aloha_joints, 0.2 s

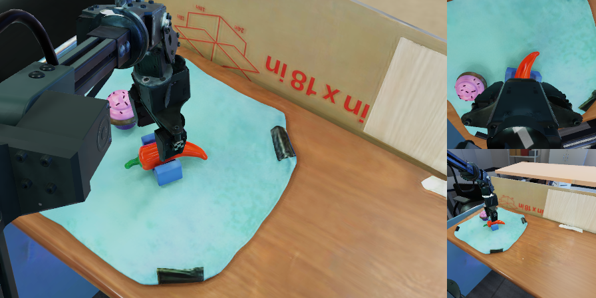R joints 26 16 13 -1 61 48, 299 141 62, -1 0 -100, -37 -93 0, 54. Camera 20 -157 576, 48 36 -80, 60 -80 0
[0.447, 0.276, 0.224, -0.025, 1.065, 0.832, 0.96]

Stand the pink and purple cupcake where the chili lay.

[0.503, 0.306, 0.114, -0.022, 1.150, 0.603, 0.99]
